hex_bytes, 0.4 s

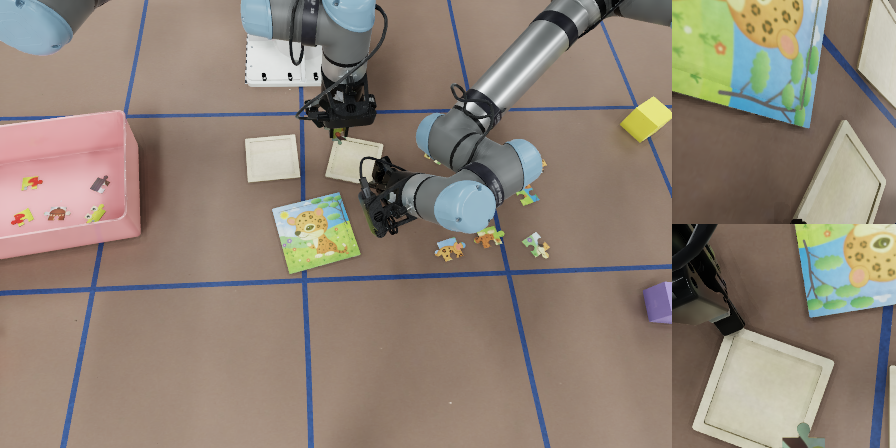R 36 741 547, 0 100 0, -99 0 -14, 27. L 113 797 455, -34 76 55, -39 -65 66, 0. Camera 815, 4 91 41, 100 -4 0

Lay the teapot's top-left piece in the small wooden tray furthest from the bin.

8007FE7FE7F77FE801FEE800800800800800800FFA
